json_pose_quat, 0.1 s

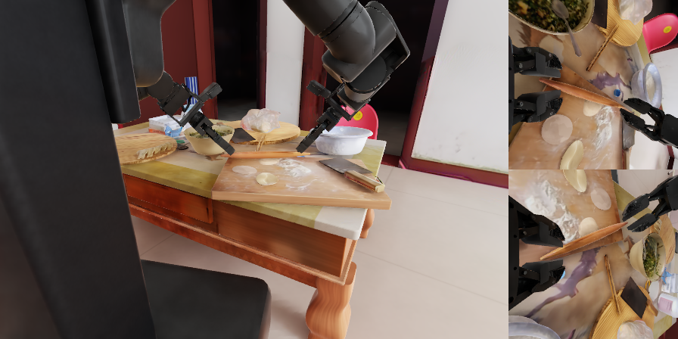R 455 -337 68, 11 61 -78, 99 -17 1, 26. L 389 -89 65, 39 -55 -74, -82 -58 -1, 26. Camera -467 -354 363, 90 18 -39, 20 -98 0
{"right": {"position": [0.455, -0.337, 0.068], "rotation": [0.210, -0.722, -0.609, -0.253], "gripper": 0.026}, "left": {"position": [0.389, -0.089, 0.065], "rotation": [0.165, 0.826, -0.430, 0.324], "gripper": 0.026}}

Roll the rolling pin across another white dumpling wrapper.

{"right": {"position": [0.455, -0.346, 0.070], "rotation": [0.232, -0.731, -0.564, -0.307], "gripper": 0.000}, "left": {"position": [0.385, -0.084, 0.067], "rotation": [0.177, 0.823, -0.400, 0.363], "gripper": 0.000}}
